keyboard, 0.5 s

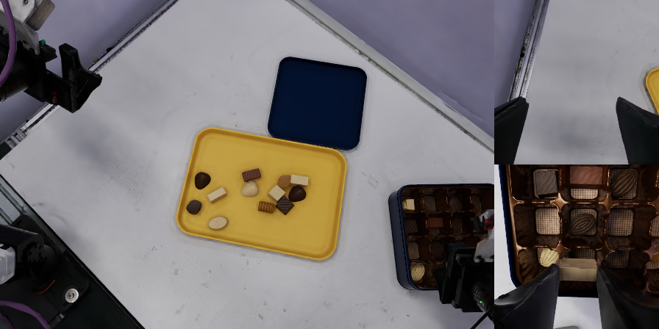R 330 692 13, -3 82 57, 100 3 1, 35. L -282 539 324, 44 51 73, 86 0 -52, 86. Camera 762, -2 96 28, 100 2 0

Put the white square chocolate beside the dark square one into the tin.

R> f1 x11
